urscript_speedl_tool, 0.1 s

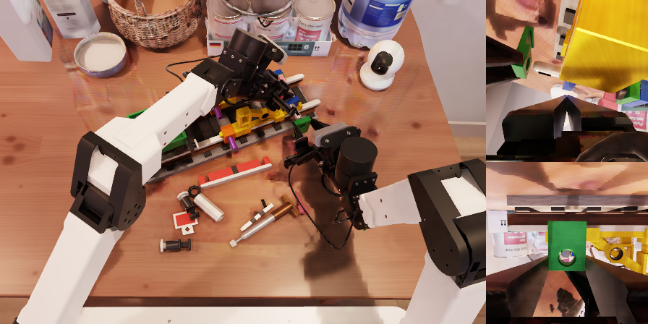R 149 714 443, -39 27 88, -91 0 -41, 36. L 118 687 500, 71 64 30, -54 22 81, 0. Camera 784, 3 90 44, 100 -3 0

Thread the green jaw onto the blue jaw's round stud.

speedl(in_tool([-0.008, -0.004, 0.006, 0.00, 0.00, 0.00]), a=5) # right
rq_move(188) # right
speedl(in_tool([0.016, 0.004, 0.011, 0.00, 0.00, 0.00]), a=5) # left
rq_move(255) # left
